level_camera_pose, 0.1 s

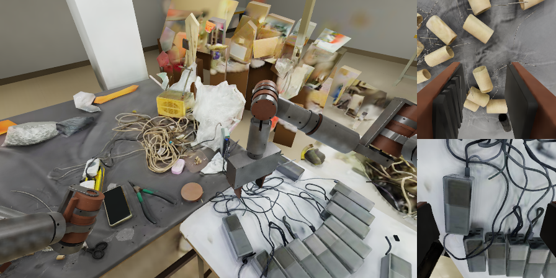R 118 513 371, 0 100 -1, 89 0 45, 72. L -629 658 210, 0 100 1, 94 0 -35, 27. Base. Camera 691, -1 65 76, 100 1 0
R529628343500600499589500545072 L343664303500600501594500465027 B500500500

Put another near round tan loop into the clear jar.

L342666302500600500594500465027
